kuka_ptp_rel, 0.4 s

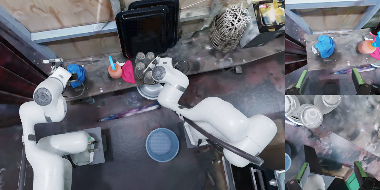R joints 25 -32 15 -157 -15 120 12, 298 -249 714, 15 -34 -93, 56 -75 36, 86. L joints -1 -62 -11 -160 -6 127 -4, 351 336 875, 48 1 -88, 0 -100 -1, 85. Camera 1 -20 1999, 16 -3 -99, -16 -99 0

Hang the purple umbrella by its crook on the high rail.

R: PTP_REL {A1 13.87, A2 16.04, A3 10.95, A4 1.93, A5 -5.93, A6 -2.42, A7 9.04}
